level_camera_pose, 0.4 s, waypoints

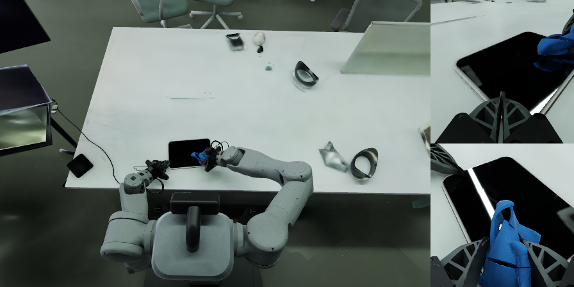R -55 1228 556, -63 71 31, 45 0 89, 36. L -222 1238 545, 53 48 69, 79 1 -61, 0. Camera 1252, 1 88 47, 100 -1 0
R486807389437571531545500589036 L445810386553548569579501439000

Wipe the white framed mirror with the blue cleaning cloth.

R484808389438572531545500589020 L445811386553549569579500439000
